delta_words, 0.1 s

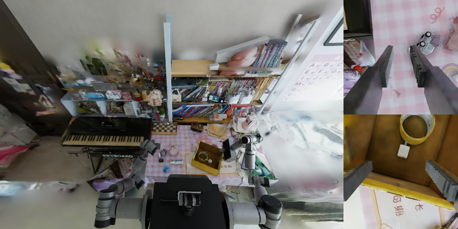R 370 1053 526, -35 93 9, 16 -4 99, 66. L -174 1049 616, 5 90 43, 99 1 -12, 20. Camera 1203, -1 72 70, 100 2 0

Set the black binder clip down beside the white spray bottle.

R down 2 tipaway 0 open 1 L right 1 down 2 near 1 tipaway 0 open 1
